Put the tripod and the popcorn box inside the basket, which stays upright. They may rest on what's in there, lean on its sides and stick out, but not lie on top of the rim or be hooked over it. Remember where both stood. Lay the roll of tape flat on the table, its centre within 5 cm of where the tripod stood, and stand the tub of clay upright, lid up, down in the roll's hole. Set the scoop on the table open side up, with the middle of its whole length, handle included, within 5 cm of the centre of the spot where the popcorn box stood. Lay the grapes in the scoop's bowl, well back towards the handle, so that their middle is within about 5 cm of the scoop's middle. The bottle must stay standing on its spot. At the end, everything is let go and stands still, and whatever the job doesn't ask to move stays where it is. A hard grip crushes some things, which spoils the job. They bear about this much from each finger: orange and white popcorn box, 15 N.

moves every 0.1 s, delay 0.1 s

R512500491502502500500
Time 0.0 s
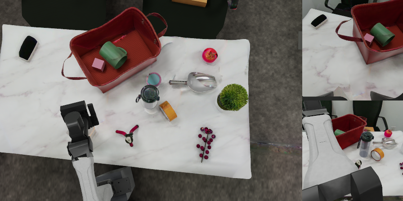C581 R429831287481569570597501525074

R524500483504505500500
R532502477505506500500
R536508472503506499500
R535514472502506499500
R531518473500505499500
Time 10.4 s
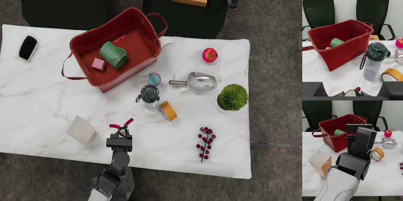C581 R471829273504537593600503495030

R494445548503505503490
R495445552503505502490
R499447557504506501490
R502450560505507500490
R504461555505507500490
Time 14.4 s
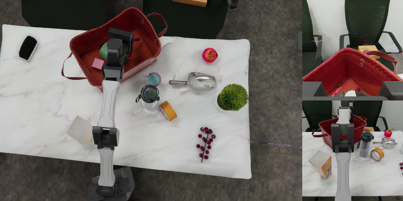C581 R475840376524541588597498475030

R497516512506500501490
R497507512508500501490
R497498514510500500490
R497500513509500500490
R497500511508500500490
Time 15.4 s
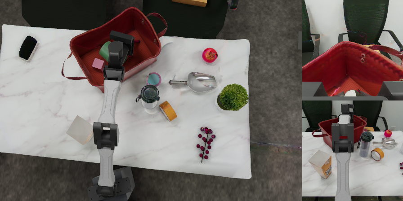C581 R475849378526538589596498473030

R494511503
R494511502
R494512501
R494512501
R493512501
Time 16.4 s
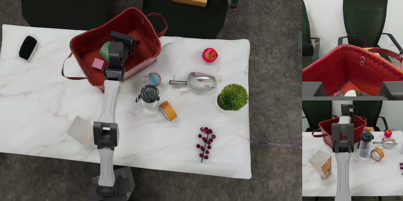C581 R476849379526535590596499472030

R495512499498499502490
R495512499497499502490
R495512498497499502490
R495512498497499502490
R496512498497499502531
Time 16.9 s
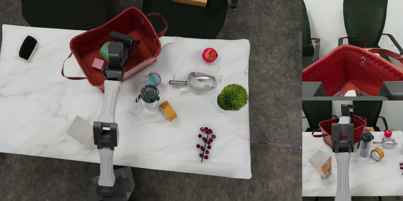C581 R475849379526534590596499472030

R496511498497499501531
R497510498497499501523
R500498502
R502491505503499499500
R503490505503500499500
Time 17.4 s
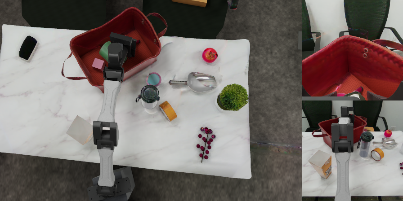C581 R474854377524540588596500473060

R502490505503500499500
R503490505503500499500
R503490504503500499500
R503491502
R501494501
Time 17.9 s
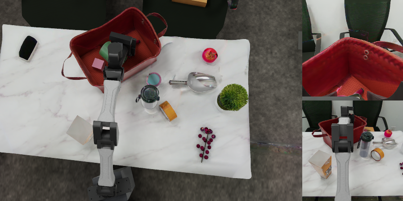C581 R473853378524539589596500474060

R501496501
R500496501
R500496501
R500496501
R501496501
R501496501
R500496501
R500497501
R500497501
R500498500
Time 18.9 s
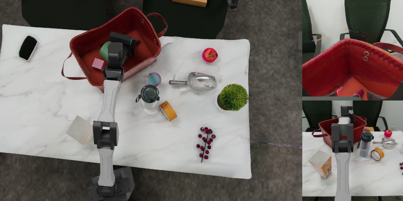C581 R473852379524538589597500474060

hold
hold
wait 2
R497495489500500500515
R494490478500499500515
R487478466499497499508
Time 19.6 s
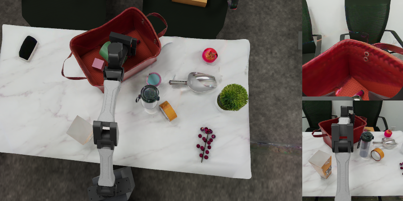C581 R473854378524538589597500474071

R482456463500494499500
R477433457504488498500
R480439468505489499500
R480447459502485499500
R485468457499485499500
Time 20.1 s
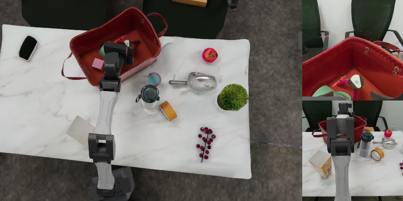C581 R468841364517538591598499482074

R487489448494484499500
R489494447493484499500
R495495459495488499500
R498496456495488499500
R498498452495487500500
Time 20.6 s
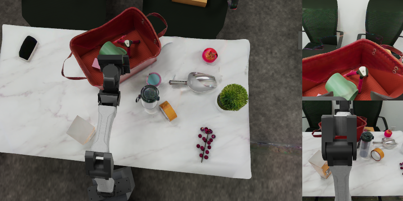C581 R463833349500539592600497501074

R496502445494486500500
R497500454495488500500
R495502454496488500500
R494506452495487500500
R494512445494486500500
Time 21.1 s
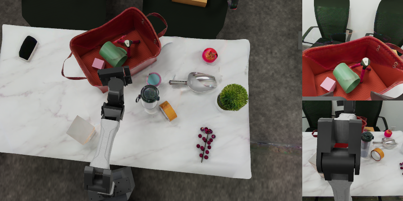C581 R463831335487540591599497515074

R496509455495489500500
R495513455495488500500
R493518454495487499500
R493525447494486500500
R494521456495489500500
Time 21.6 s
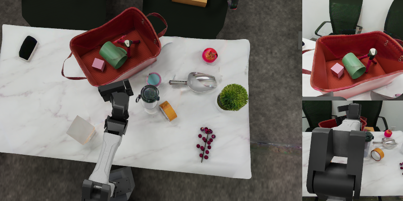C581 R462834320475541588596496529074

R493522458496489500500
R492525458496488500500
R493531453496487500500
R495524462496489500500
R493525462497489501500
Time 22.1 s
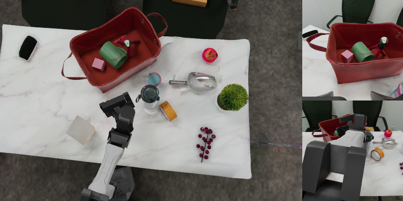C581 R462842305464543583591496541074

R491527461497488501500
R490533455497487501500
R491527463497490501500
R489527463497489501500
R487529462498489501500
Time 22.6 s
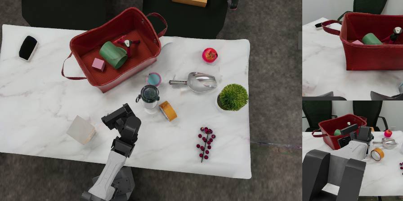C581 R461851294455544578585495552074

R487534457498488501500
R488529463497491502500
R484527465497490502500
R480527465498490502500
R478532460498489503500
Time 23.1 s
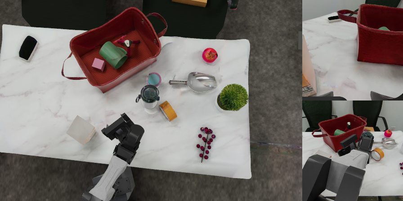C581 R458860283446543572578495562074

R481527466497492503500
R478525468497491503500
R474523469498490503500
R471524467498490504500
R474522470497491504500
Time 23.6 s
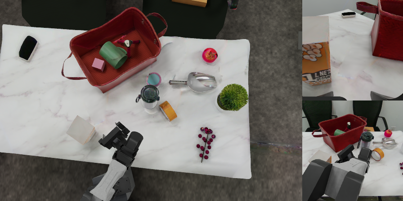C581 R451870273438543566571496570074

R476518475497492503500
R477513479498493503500
R478512480497494503500
R482510483498495503500
R486507487499496502500
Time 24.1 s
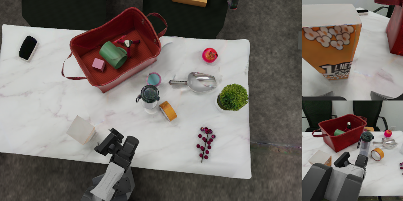C581 R444876266431542559565499576074

R488507489499496501500
R488507489499497501500
R489506490500497501500
R490506490500497501500
R492505492
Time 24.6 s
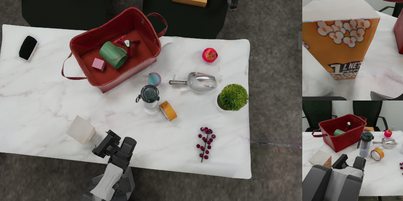C581 R441878263428542556562501579074

R493503493
R494503494
R495503494
R496502494
R496502494
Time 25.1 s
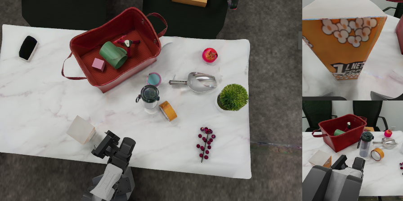C581 R440878263427541555560500580074

R496503494
R496502495
R497502497
R499500498
hold
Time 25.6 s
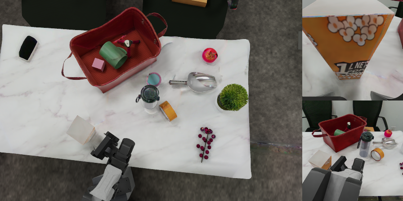C581 R439879261427541554560501580074

hold
hold
hold
R495501504501499503500
R490502509504497505500
R486504511505496506500
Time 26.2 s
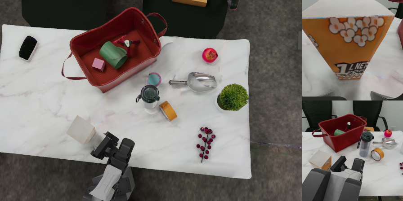C581 R438878262426540554559500581074

R485505512505496506500
R486502514506497506500
R487500516506498505500
R488499516506498505500
R489498516505499504500
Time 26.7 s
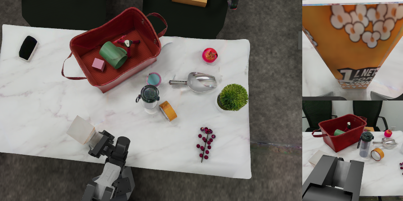C581 R431882263420532551554502584074

R492497515505500503500
R495496512504500502500
R496498510503500502500
R495501508
R493503506501499503500
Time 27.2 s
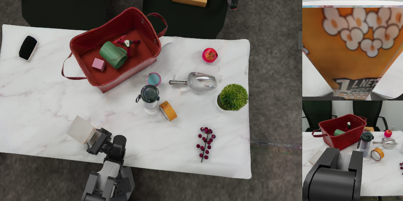C581 R428881267418527551553501585074

R493503505
R496501506
R498499506
R500499505
R500501503
